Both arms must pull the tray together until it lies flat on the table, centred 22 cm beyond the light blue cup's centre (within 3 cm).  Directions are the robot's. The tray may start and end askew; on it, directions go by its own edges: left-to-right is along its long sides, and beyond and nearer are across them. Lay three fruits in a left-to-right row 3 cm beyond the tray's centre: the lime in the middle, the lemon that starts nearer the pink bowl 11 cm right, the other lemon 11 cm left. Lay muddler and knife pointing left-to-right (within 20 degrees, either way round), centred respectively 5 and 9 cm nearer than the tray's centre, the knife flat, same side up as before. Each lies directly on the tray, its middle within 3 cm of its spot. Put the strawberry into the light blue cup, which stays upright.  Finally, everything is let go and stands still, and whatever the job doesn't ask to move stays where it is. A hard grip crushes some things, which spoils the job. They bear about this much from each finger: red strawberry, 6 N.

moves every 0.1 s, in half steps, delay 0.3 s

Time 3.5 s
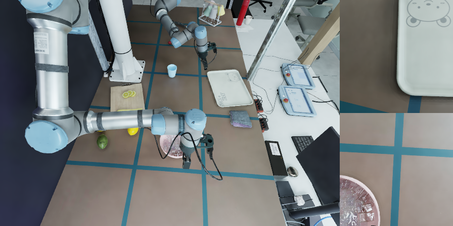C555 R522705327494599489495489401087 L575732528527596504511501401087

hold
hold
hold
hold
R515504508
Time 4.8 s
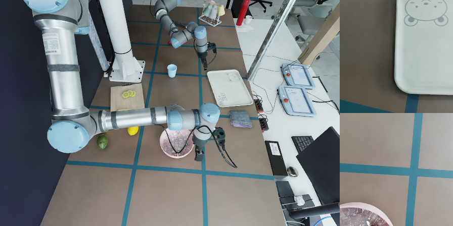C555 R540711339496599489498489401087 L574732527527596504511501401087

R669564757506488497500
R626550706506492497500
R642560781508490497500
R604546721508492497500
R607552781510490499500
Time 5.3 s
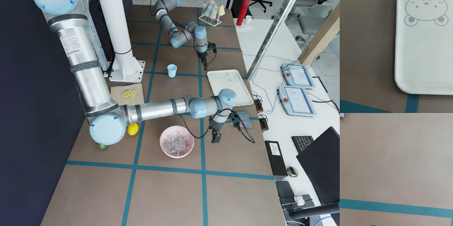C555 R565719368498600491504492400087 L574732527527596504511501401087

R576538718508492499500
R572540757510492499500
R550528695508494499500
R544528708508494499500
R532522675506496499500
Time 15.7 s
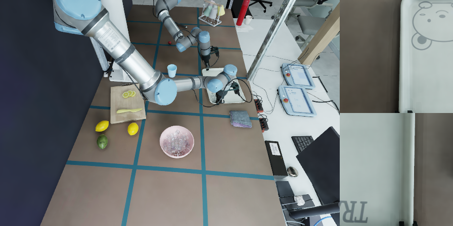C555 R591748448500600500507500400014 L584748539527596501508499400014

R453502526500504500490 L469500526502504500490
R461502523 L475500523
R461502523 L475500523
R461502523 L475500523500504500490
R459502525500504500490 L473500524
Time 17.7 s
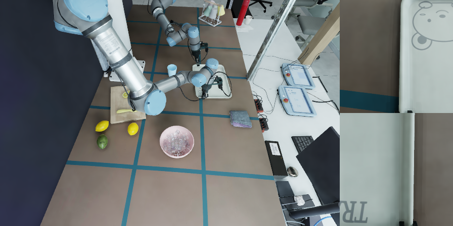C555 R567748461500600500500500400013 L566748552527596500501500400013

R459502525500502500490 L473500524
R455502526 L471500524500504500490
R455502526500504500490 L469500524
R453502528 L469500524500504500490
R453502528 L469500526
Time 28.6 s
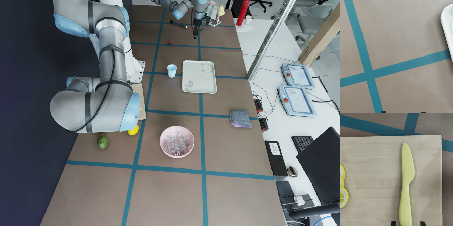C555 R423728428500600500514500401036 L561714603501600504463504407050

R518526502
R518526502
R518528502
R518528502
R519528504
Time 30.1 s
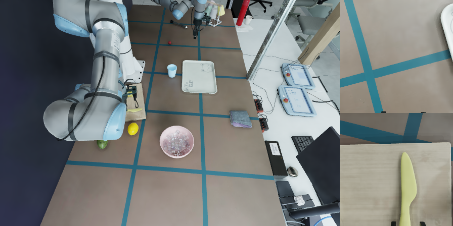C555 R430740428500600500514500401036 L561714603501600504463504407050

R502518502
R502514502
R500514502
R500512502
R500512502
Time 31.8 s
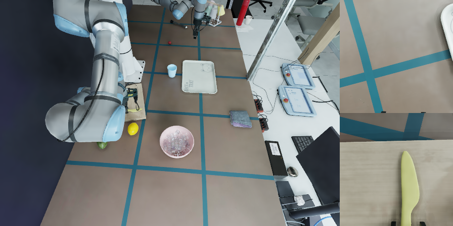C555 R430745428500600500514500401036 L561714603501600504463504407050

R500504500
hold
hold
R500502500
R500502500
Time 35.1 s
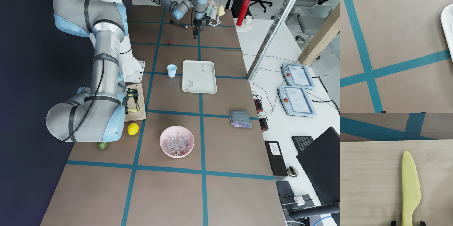C555 R430746428500600500514500401036 L561714603501600504463504407050

R500500500500500500477
R500500500500500500481
R500500500500500500481
R500500500500500500481
hold
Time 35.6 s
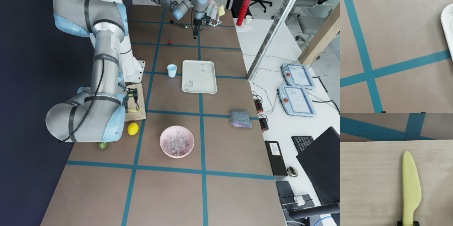C555 R430746428500600500514500401019 L561714603501600504463504407050

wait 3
R500480500
R500462500
R521434503500510500490
R541412509500518500490
R572402515500532500490
R599400520500544500490
R616402524500554500490
R626404529500558500490
R633406532502562500490
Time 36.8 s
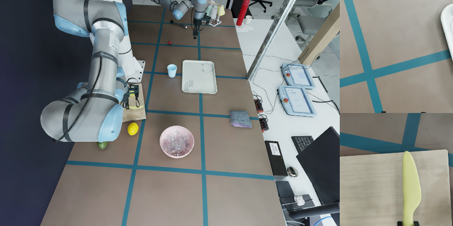C555 R434736429500600500507500400019 L561714603501600504463504407050

R635406532502562500490
R637406531502564500490
R637406531500564500490
R637406531500564500490
R637404531500564500490
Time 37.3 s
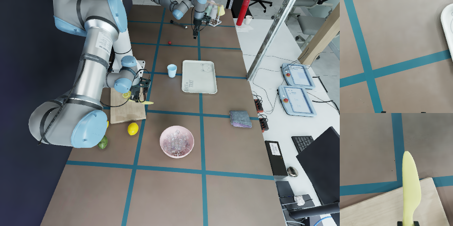C555 R453722433500600500477500403019 L561714603501600504463504407050

R635406530500562500490
R635406530500562500490
R616418526500554500490
R601430522500546500490
R570452513500532500490
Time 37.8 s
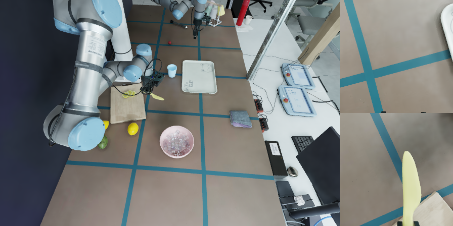C555 R474709438500600500447500415019 L561714603501600504463504407050

R545470508500520500490
R525484505500510500490
R512492502
R506496499
hold
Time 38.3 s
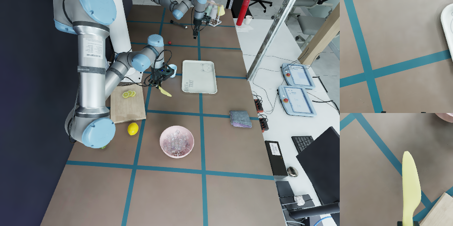C555 R487699441500600500430500429019 L561714603501600504463504407050

hold
hold
hold
hold
hold
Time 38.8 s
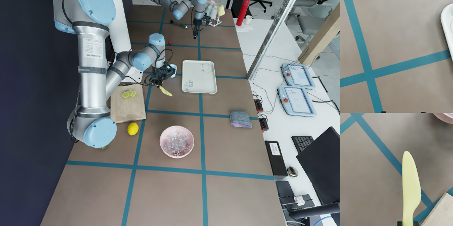C555 R488699441500600500429500430019 L561714603501600504463504407050

R505508505500502500490
R518522518500508500490
R539546537500516500490
R564572563500524500490
R590598592500534500490
R614616621500542500490
R632630651500550500490
R645634677500556500490
R615602645500544500490
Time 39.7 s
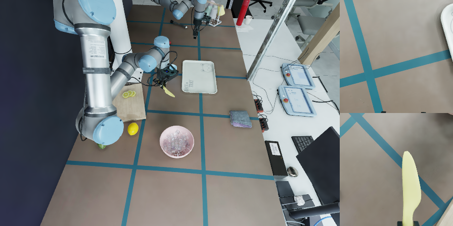C555 R495706447500600500423500437019 L561714603501600504463504407050

R617598661500548500490
R619592679500550500490
R626588704500556500490
R599566667500544500490
R597558677500546500490
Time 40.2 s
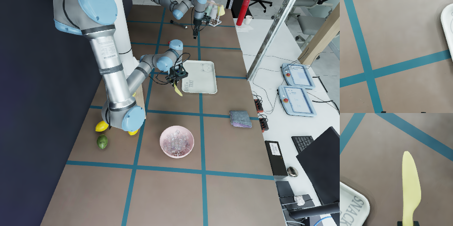C555 R514724470499600500409499458018 L561714603501600504463504407050

R591546682500546500490
R590538692500548500490
R584528693500548498490
R573518678500544498490
R557508650500538498490
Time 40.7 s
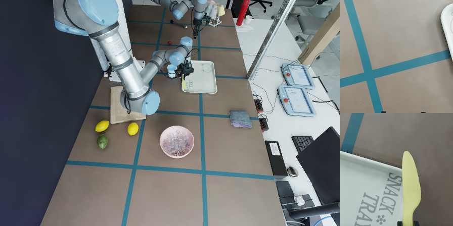C555 R531735496499600499402499483018 L561714603501600504463504407050

R540504614502528500490
R525500575502518500490
R514500545502510500490
R505500526
R500500514
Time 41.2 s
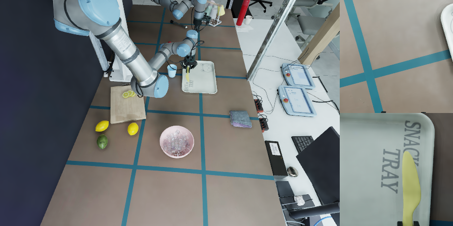C555 R541738521500600499400500504018 L561714603501600504463504407050

R499500508
R497498506
R499498504
R499498504
hold
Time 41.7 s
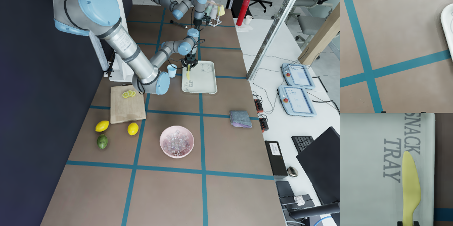C555 R543738524500600500400500507018 L561714603501600504463504407050

hold
hold
hold
hold
R500510498
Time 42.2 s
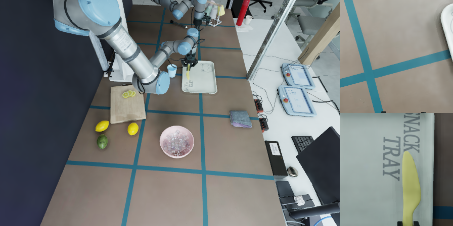C555 R543738525500600500400500507018 L561714603501600504463504407050

R500518498
R500528498
R500534498
R500538498
R500542498
R500540498
R500538498
R500532498
R500524500
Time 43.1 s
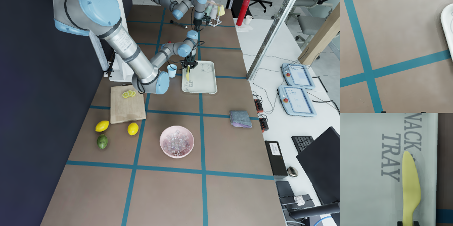C555 R542743525500600500400500507018 L561714603501600504463504407050

R500516500
R500510500
R500506500498500500514
R500504500498500500512
R500502500498500500512
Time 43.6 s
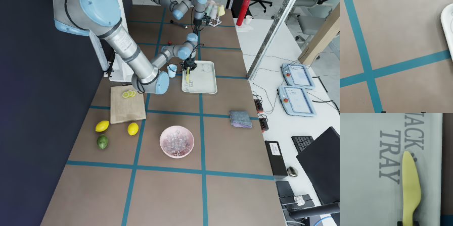C555 R542747525500600500400500507018 L561714603501600504463504407050

R500500500498500500512
R500500500500500500509
hold
R500480500
R500460500
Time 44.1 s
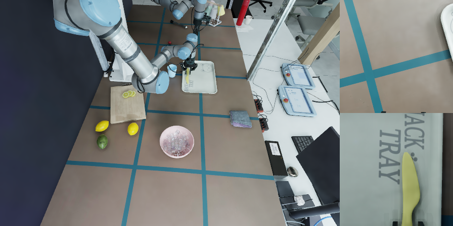C555 R542748525500600499400500507031 L561714603501600504463504407050

R486424488500498500500
R477396475500496502500
R449386450500490504500
R427384429503484506500
R407388413503480506500
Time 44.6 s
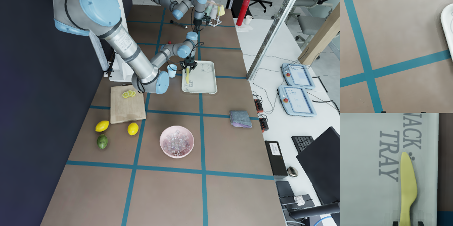C555 R542743525500600499400500507031 L561714603501600504463504407050

R395392402503478506500
R416418422503482506500
R413420420503482506500
R409418417503480506500
R400410410503478506540
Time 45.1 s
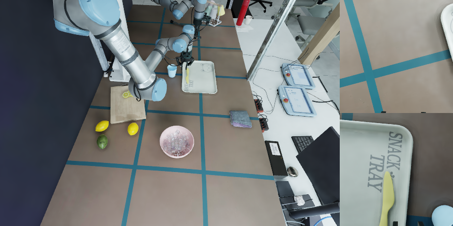C555 R531727516497600500400497499031 L561714603501600504463504407050

R393404402503476508540
R386400397505476507540
R413422420503482506540
R411420420503482506540
R409418419503482506529
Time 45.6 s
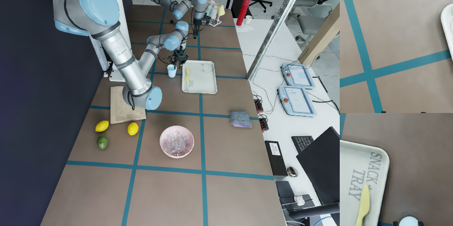C555 R516714503494600501401494488037 L561714603501600504463504407050

R400410410503478506516
R391404403503476508517
R386400397503476508507
R413422420503482506500
R411422420503482506500
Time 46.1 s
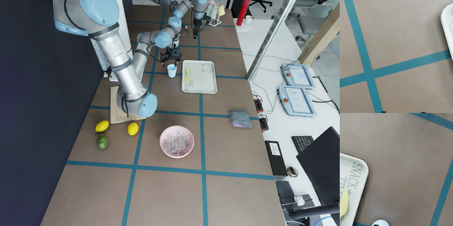C555 R502702491490600502403491477083 L561714603501600504463504407050

R409420419503480506500
R400414412505478505500
R394408406505478505500
R403416415503480506500
R416426424503482506500
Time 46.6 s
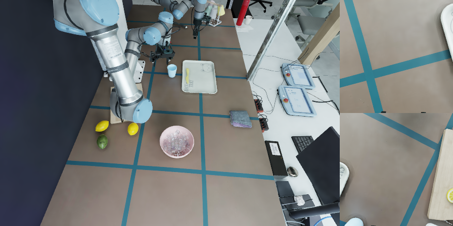C555 R487689478487599502407488466087 L561714603501600504463504407050

R441446447502488504500
R461466464502492504500
R479480480
R491490489
R495494495
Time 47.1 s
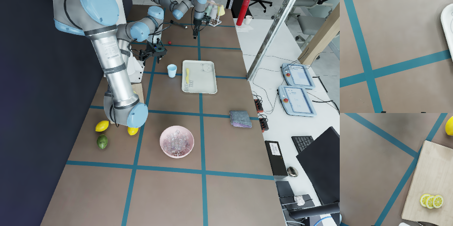C555 R474678467484599502411486457087 L561714603501600504463504407050

R498496496
hold
hold
hold
hold
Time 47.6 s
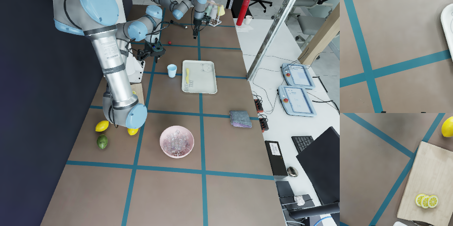C555 R472676465483598502412486456087 L561714603501600504463504407050

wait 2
L502506520500502502500
L505520574504506503500
L503540657507510507500
L497558754511516511500
L496550726509514509500
L478558791512518513500
L479542722507512511500
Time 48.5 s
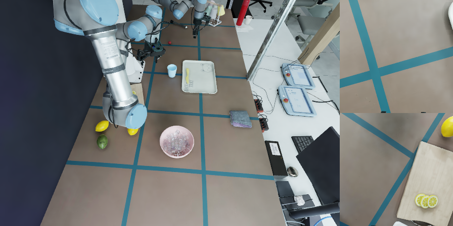C555 R472676465483598502412486456087 L561716610499600505461505408050

L453546786510516515500
L459534721505512511500
L426536783506516515500
L438526717503512512500
L405528770504514516500
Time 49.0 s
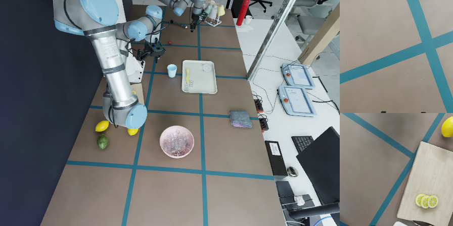C555 R472676465483599502411486456087 L558724649494599511453507412050

L421520705503512512500
L389520742502514516500
L412514680501510512500
L390512699500510514500
L383508690498510512500
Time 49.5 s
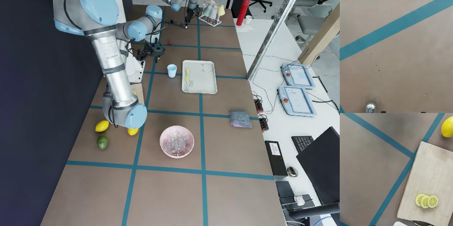C555 R472676465483599502412486456087 L547728685488598514447505416050

L393506662497508510500
L420504617497506508500
L451502573499504504500
L473500540
L486500520
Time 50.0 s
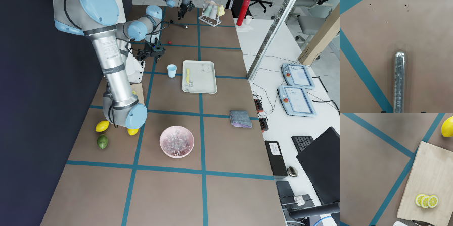C555 R472676465483599502412486456087 L532730714482597515442501419050

L493500511
L497500504
hold
hold
hold
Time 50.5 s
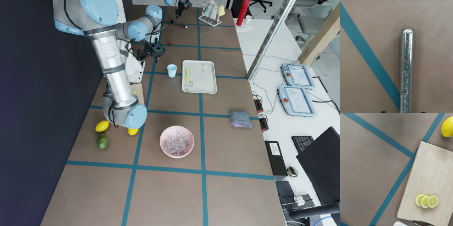C555 R472676465483599502412486456087 L527730721481597514441500419050

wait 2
L505508493
L509516489
L512526482500498500500
L514532480
L513536478
L513536478
L510530483
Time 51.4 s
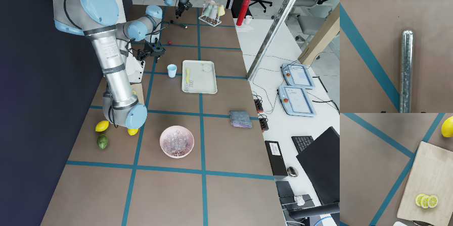C555 R472676465483599502412486456087 L527732720481597514441500419050

L508530485500498502500
L506528487
L507528489
L505528491
L503528494
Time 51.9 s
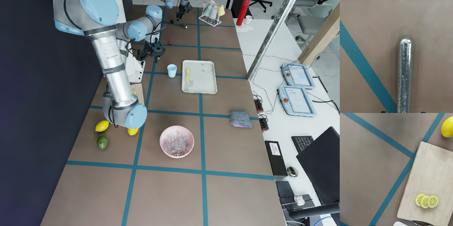C555 R472676465483598502412486456087 L529737717480597514442500419050

L501526494
L500524496
L500522496
L498520498
L498518498
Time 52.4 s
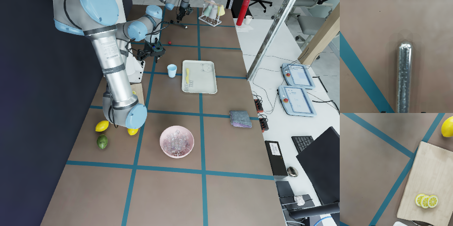C555 R472676465483598502412486456087 L530740716480597514442500418050

L498516500
L498516500
L498514500
L498512500
L500512500
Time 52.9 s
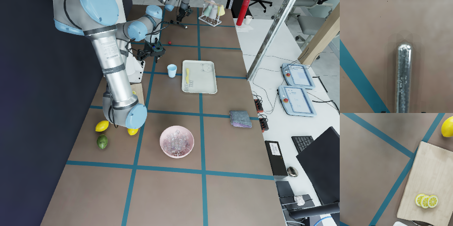C555 R472676465483598502412486456087 L529743716480597514442500418050

L500510500
L500510500
L498510500
L498510500
L498510500
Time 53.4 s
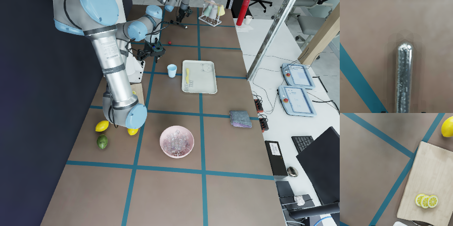C555 R472676465483598502412486456087 L529745716480597514442500418050

L498510500
L498510500
L498510500
L500510500
L500508500
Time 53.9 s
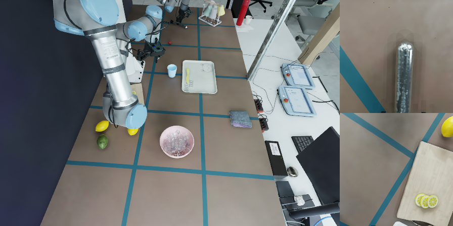C555 R472676465483598502412486456087 L529746716480597514442500418050

L500506500
L500504500
hold
hold
hold
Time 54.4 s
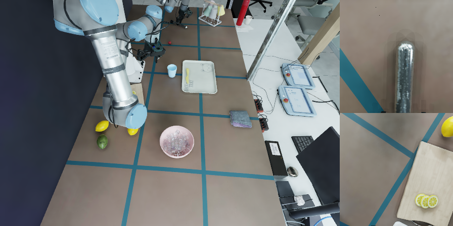C555 R472676465483598502412486456087 L529747717480597514442500418050

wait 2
L500500500500500500460
L500500500500500500460
L500500500500500500460
hold
L500500500500500500460
L500500500500500500474
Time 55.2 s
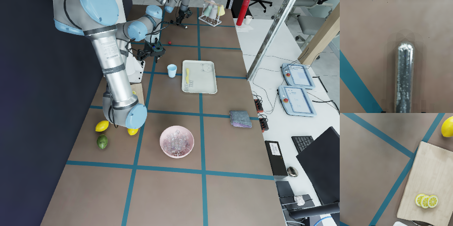C555 R472676465483598502412486456087 L529748716480597514442500418045

L500500500500500500478
L500500500500500500478
L500500500500500500478
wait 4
L500480500
L500460500
L515428478500508500490
L529404460500516500490
L550392429500528500490
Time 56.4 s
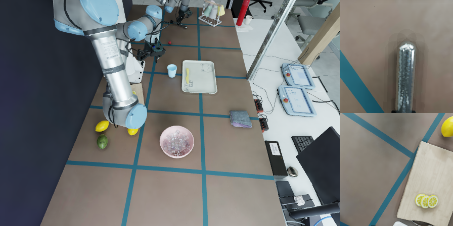C555 R472676465483598502412486456087 L529747716480597514442500418022

L567388405500538500490
L579388387500544498490
L586390379500548498490
L567416405500538498490
L569418403500540500490
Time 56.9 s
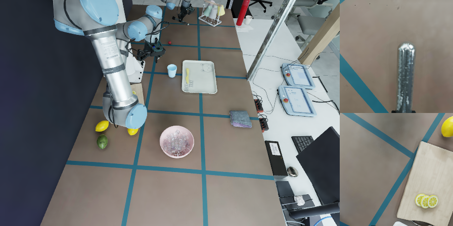C555 R472676465483598502412486456087 L534734709481597516434500425022

L570416401500542500490
L577410392500544500490
L584402383500548500490
L575412394500542500490
L567422405500538500490
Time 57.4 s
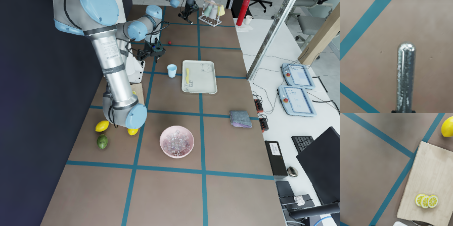C555 R472676465483598502412486456087 L545721693485597520419500441022

L546444434500526500490
L529462458500518500490
L517478478500510500490
L509488489
L505492495
